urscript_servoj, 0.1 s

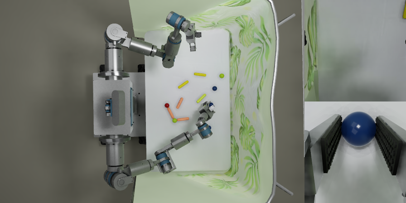R joints 152 -97 -126 -44 31 73 -6, 624 -4 22, 39 28 -88, 59 -81 0, 33. L joints 13 106 61 102 61 -141 -124, 458 385 333, 28 2 -96, 2 -100 -2, 92. Camera 163 26 1991, 2 0 -100, 100 -2 2
servoj([2.6594, -1.6962, -2.2008, -0.7713, 0.5493, 1.2683, -0.1023]) # right
rq_move(164) # right
servoj([0.2219, 1.8422, 1.0584, 1.7869, 1.0714, -2.4528, -2.1614]) # left
rq_move(3) # left

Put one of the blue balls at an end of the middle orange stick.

servoj([2.6771, -1.6919, -2.1887, -0.8133, 0.5494, 1.3226, -0.0881]) # right
rq_move(188) # right
